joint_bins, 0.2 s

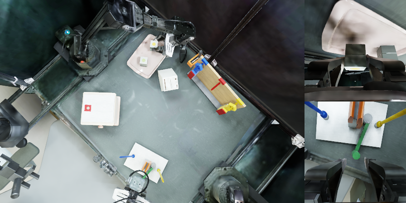R joints 45 22 1 -13 78 117, -261 -155 83, 30 2 -96, 39 -91 10, 34. L joints 49 41 -11 7 104 10, 278 262 49, -43 55 -72, -80 -60 1, 37. Camera -29 -15 885, 11 10 -99, 69 -72 0

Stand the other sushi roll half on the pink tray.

128 128 128 128 128 128 142 128 131 128 128 126 127 134
